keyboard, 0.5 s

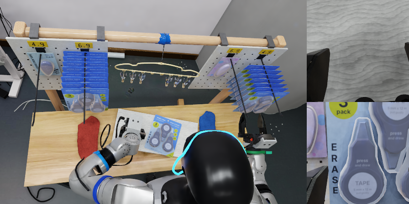R 491 670 286, -3 -31 95, 100 1 4, 64. L 83 873 278, 12 77 63, 98 -1 -18, 63. Camera 939, 17 89 42, 98 -19 0

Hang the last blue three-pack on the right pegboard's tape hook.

R> a33 f49 s9 k13 e2 j2 L> w1
